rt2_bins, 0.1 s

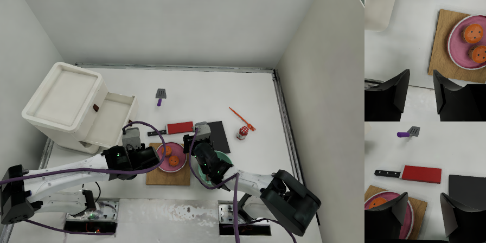R 285 -89 121, 90 31 -31, 30 -95 -6, 56. L 161 126 140, 56 10 -82, 19 -98 1, 41. Camera -89 -42 963, 47 0 -88, 3 -100 2

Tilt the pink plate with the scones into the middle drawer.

0 128 120 129 128 128 120 95 128 128 128 128 128 128 140
